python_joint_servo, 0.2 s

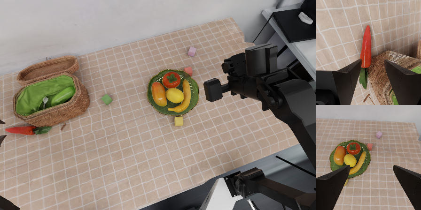R joints 0 77 80 -54 0 -1, 353 -299 254, 65 0 -76, 2 -100 1, 85. L joints 27 133 128 -64 12 -51, 492 507 116, 40 -2 -92, 89 -24 39, 44. Camera 146 2 756, 36 -13 -93, -33 -94 0
right.servo_j([-0.002, 1.337, 1.402, -0.937, -0.003, -0.021])
right.gripper.move(0.085)
left.servo_j([0.467, 2.314, 2.232, -1.120, 0.202, -0.892])
left.gripper.move(0.044)

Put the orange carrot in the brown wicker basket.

right.gripper.move(0.086)
left.servo_j([0.493, 2.357, 2.250, -1.133, 0.213, -0.941])
